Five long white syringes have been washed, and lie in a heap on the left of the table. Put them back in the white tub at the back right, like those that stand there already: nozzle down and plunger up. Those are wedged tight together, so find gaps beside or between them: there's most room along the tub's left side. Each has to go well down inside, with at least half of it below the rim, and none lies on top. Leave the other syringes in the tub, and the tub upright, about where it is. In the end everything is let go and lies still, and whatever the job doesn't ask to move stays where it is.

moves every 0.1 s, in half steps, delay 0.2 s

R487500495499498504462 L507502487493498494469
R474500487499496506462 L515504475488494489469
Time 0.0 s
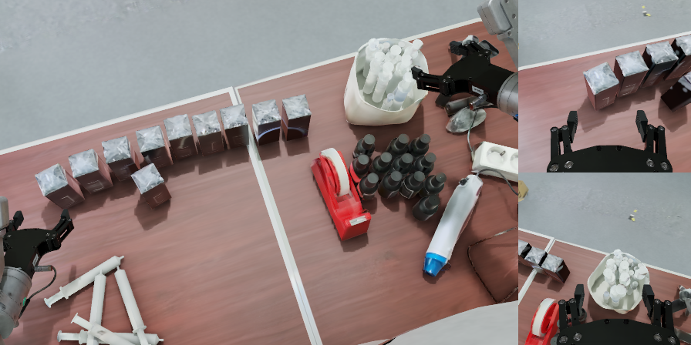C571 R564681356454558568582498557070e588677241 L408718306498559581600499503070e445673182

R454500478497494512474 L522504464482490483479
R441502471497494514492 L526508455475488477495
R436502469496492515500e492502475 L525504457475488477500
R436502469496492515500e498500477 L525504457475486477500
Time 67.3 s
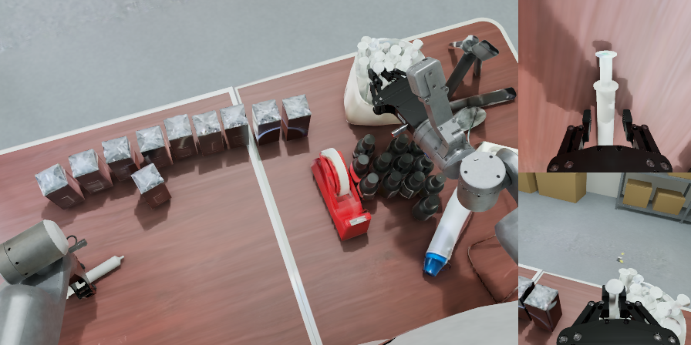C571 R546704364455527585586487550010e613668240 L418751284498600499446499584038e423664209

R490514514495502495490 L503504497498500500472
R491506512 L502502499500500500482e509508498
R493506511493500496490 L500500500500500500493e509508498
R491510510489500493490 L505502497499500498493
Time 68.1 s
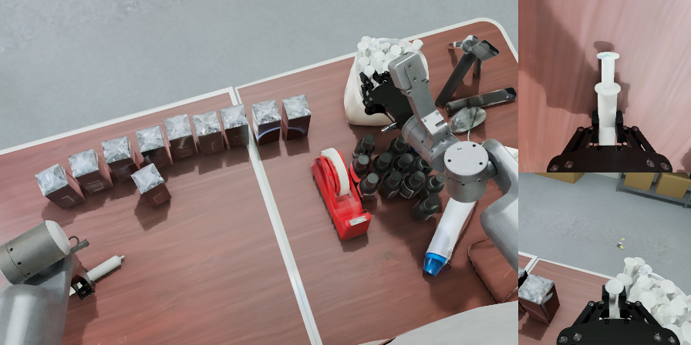C571 R544710367458537583586485549010e609670244 L418752284498600499446500584018e424665209

R492504508
R494504509497500497490
R493504504499500498515
R495496505500500500515
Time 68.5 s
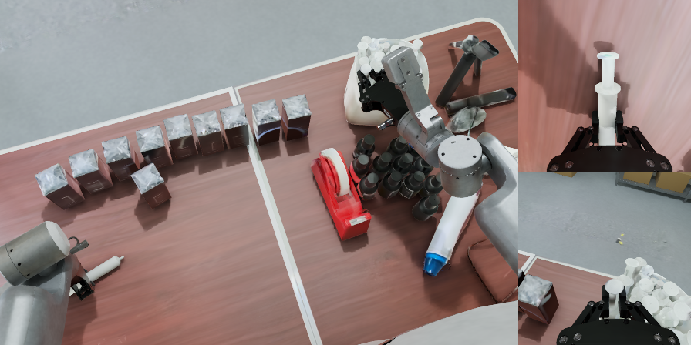C571 R543712368460541582586485549010e607670245 L418752284498600499446500584018e425665209

R498498501500500500512
hold
hold
hold
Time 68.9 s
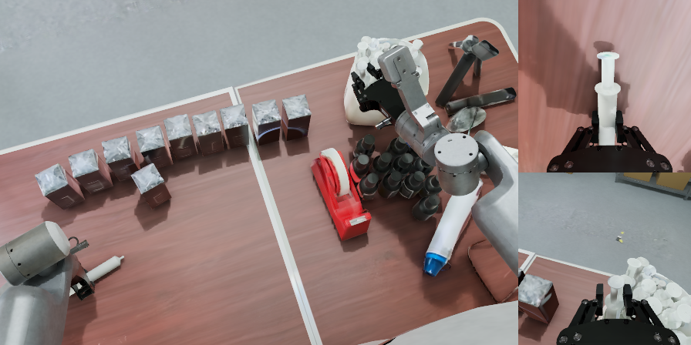C571 R542712368461541582586485549023e607670246 L418752284498600499446500584018e424665209

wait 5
R503500497 L500484500
R504498493 L500468500
R511500482 L495456503502502500490
R515500475 L495452503502506500490
R516502471 L506458508507520498490
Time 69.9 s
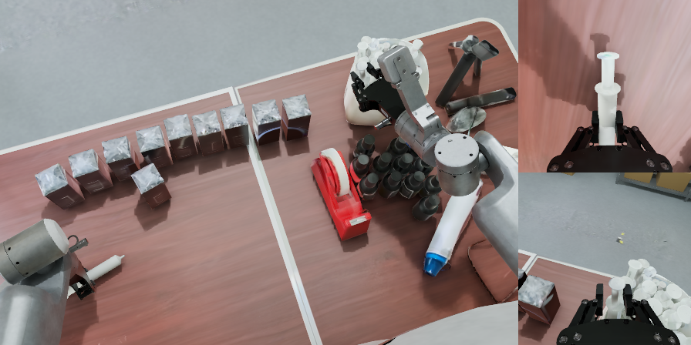C571 R542711367460541582586485549023e608670244 L419747284498600499447500585018e423664208

R516500471 L517464515512530495490
R506496470500500502508 L519468513514534495490
R497492470500498502508 L519468513514536495490
R485490471497498503505 L521470514513536497490
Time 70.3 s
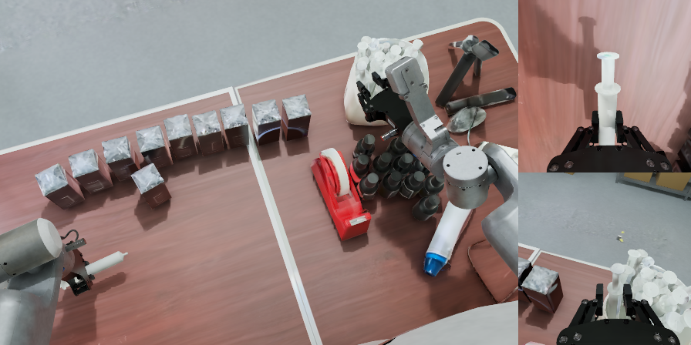C571 R544710362460541582586485549025e610669241 L422740286502600505461496592018e420662205

R479488476495496505500 L521470516515534498490
R474486479496494507500 L523470514515534498490
R474486479496494509500 L522470512515534498490
R475488477494494509500 L521468514516536500490
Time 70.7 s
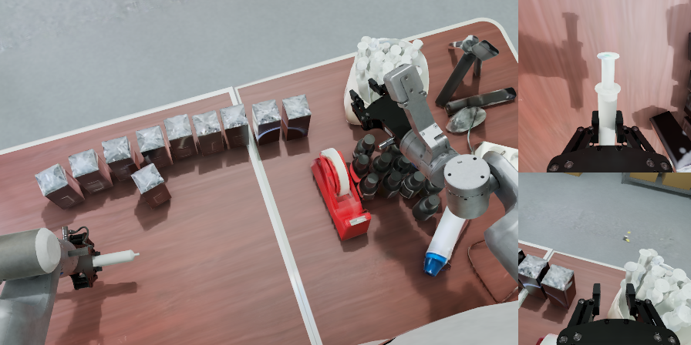C571 R540707357456541580585489552030e611669238 L428733290508599515490486598018e417659202

R474486479494492509500 L519468513516534500490
R474486479494492509500 L523470514516534500490e498496485
R476486479494494509500e491504487 L523470514518534503490e500498485
R474486479496494509500e491506487 L527470515518534501490
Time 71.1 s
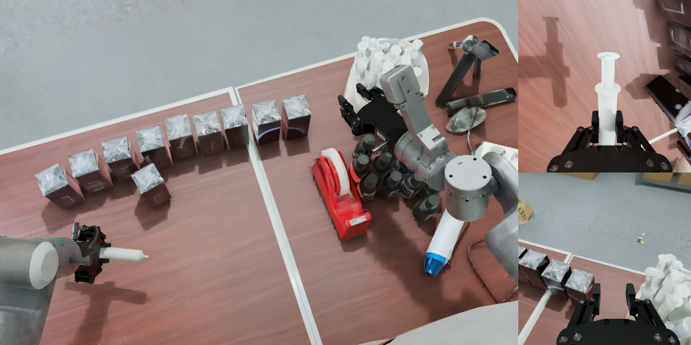C571 R534704353449541576582497557030e611669237 L433726293514596524516474595018e414656199

R474486479496494509500 L525472515518534503490
R475488477494494509500 L523472516519532505490
R472486478493492511500 L527474515519532505490
R472486478493492511500 L528476513519532505490
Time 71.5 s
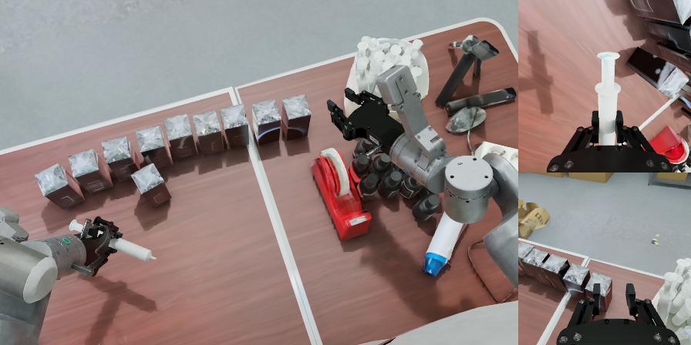C571 R529700349443540572580504560030e610669235 L440720297519592534539461583018e413655197

R476486479496494509500 L527476515521532507490
R474484479496494509500 L527476515521532507490e502502492
R472486478494494509500 L531478516521532507490e503504495
R471486478494492509500 L534478519523530508490
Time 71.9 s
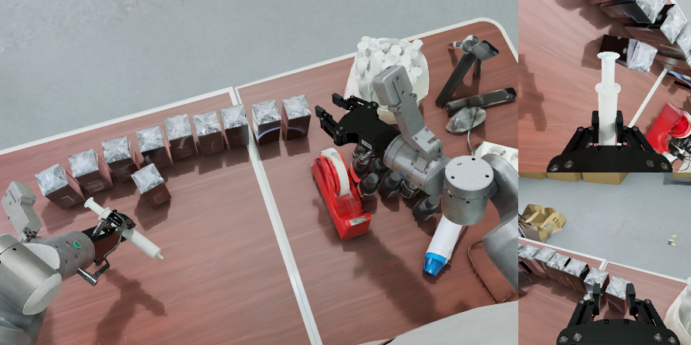C571 R524697345438539568576511564030e610669235 L445715300524588541558453567018e412653196

R471484478495492511500 L533478517523532508490
R472484480495494511500 L531480514520530509490
R472484478494492509500 L531480516522528512490
R471486478494492509500 L536478520524530510490
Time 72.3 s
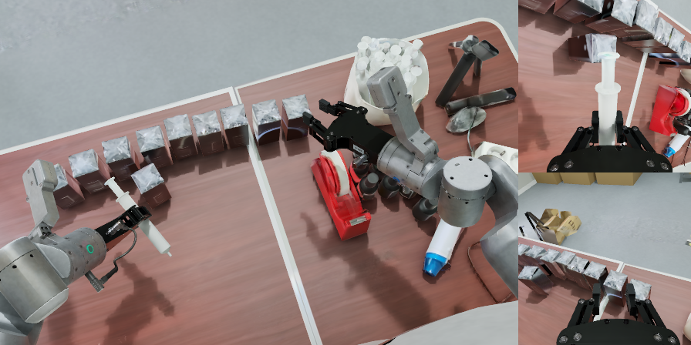C571 R517694340431537563572520567030e609670234 L452710304529582550575448541018e412653195

R472482480496494509500e483508494 L534482519524528510490
R471484478495492511500e482508491 L532482521524528512490
R474484481495494511500 L534482519524528512490
R476486481494494509500 L536482522526526513490
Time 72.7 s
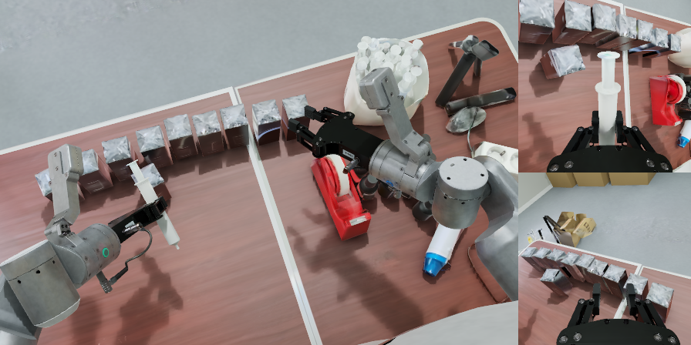C571 R511690336425534557566527570030e607671234 L460706308534574558586450514018e412653196

R472484478494492509500 L536484520525526515490
R470482480496492509500 L538486520527524515490
R470482480495494511500 L538484522528524513490
R472484478493494511500 L540486521525524515490
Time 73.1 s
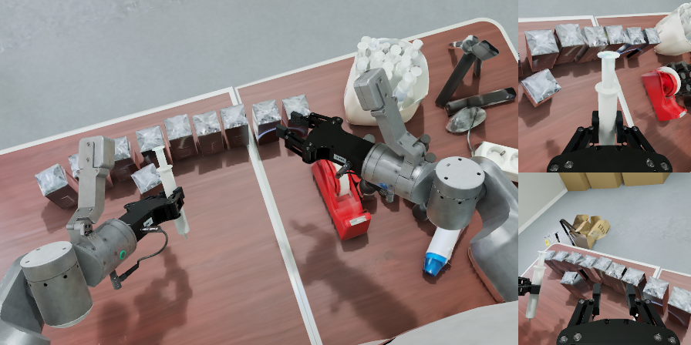C571 R506688332421532552561534572030e605672233 L466703313537567565591461488018e411653198

R472484478494492509500 L535486523527522517490
R472482480496492509500 L538488522529522516490
R472482480496494509500 L534490519527520515490
R483490487496496507500 L522494512515512508490
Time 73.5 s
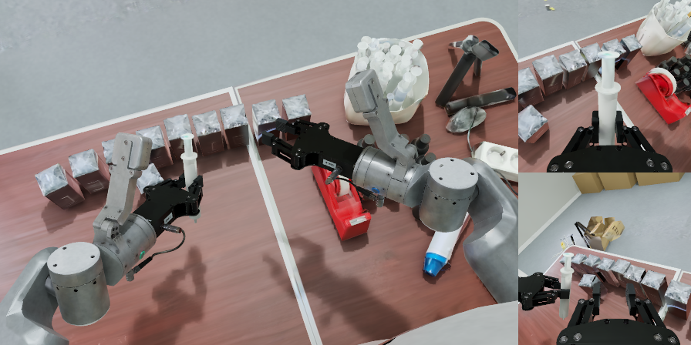C571 R500684328416528547554541573030e603673233 L474700317542557571591477465017e411653200

R486492490499496506500 L518494511513510507490e509510506
R487492493499496506500 L519492515516510510490e509510506
R487494493497496505500 L522494512515510508490
R491496494 L516496508511508507490
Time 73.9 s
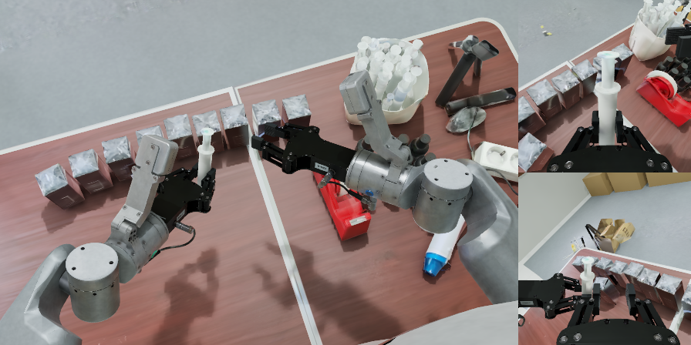C571 R497682325414525543550545574030e602673234 L479699319544552573589489455018e412654202

R493498494 L510496509509504504490
R495498497 L510496509507504504490
R497500497500498502500 L511496507505504503490
R497498497 L511494507507504504490
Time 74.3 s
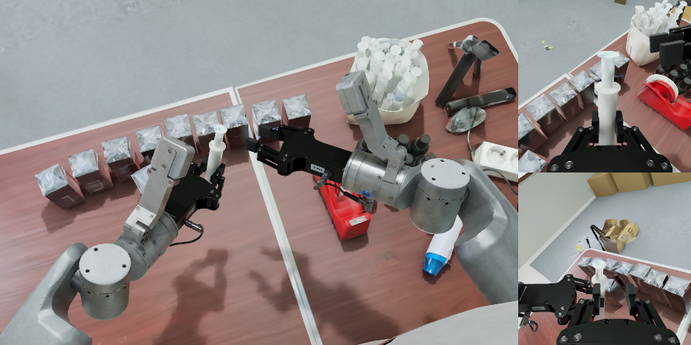C571 R495681324413525542549546574030e601674234 L482698321545549575587496451018e413655203

R498500500 L511496507507504504490
R498500500 L507498504
L503498503
hold
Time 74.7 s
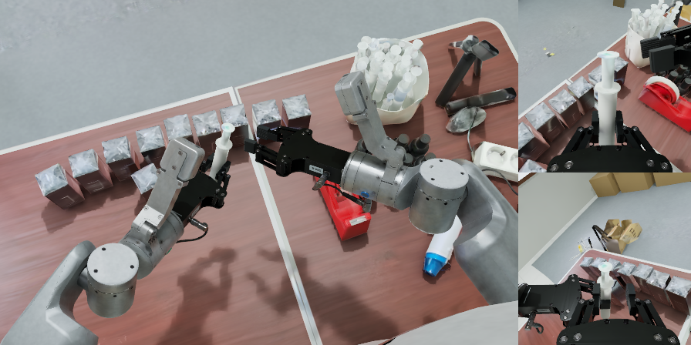C571 R495681324412524542548546575030e601674234 L484698322545547576586500449018e413656204

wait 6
R489502501
R478504505
R460506510
R448508516
